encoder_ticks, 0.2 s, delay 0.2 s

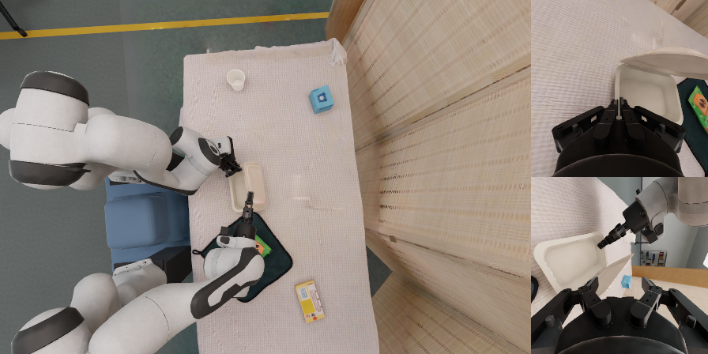R joints 9 8 10 -142 105 128 77, 459 55 174, 21 89 -41, 10 40 91, 84. L joints -23 7 11 -152 -138 164 70, 411 185 56, 48 -26 -83, 7 -94 34, 4. Camera 508 61 1140, 1 7 -100, 100 -9 1
2148,2141,2159,429,3240,3500,2920,84,1788,2131,2177,314,473,3918,2848,4

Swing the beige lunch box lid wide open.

2166,2074,2176,351,3316,3510,2892,84,1793,2079,2193,228,444,3882,2922,0
